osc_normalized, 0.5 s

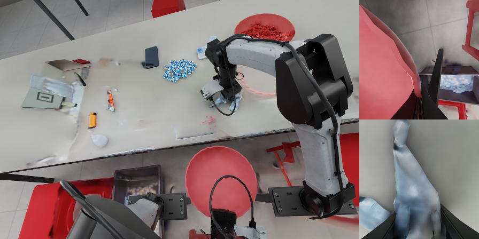R 403 -65 13, 1 -3 -100, 94 34 0, 41. L -37 25 -17, 31 -1 -95, -93 18 -31, 2. Camera 27 36 603, 44 16 -89, -5 -98 -20

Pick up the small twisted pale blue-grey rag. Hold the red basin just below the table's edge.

[-0.010, 0.176, 0.000, -0.007, 0.004, 0.002, 0.25, 0.154, 0.047, -0.153, -0.004, 0.000, -0.005, 1.00]
